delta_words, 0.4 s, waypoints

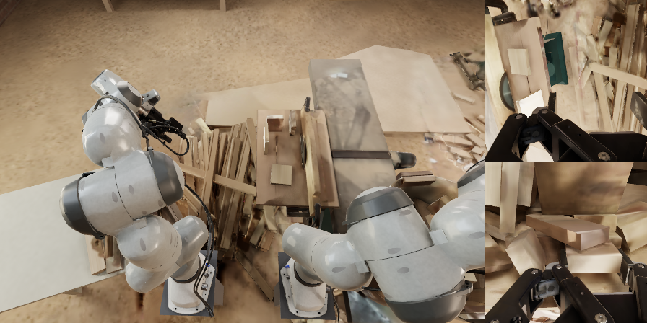R 704 787 244, 0 100 0, -8 0 100, 53. L -277 828 600, 52 85 -9, -84 53 16, 80. Camera 1127, -2 86 51, 100 2 0

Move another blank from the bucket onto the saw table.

R left 5 up 61 away 4 tipaway 0 close 40 L tipaway 0 open 1
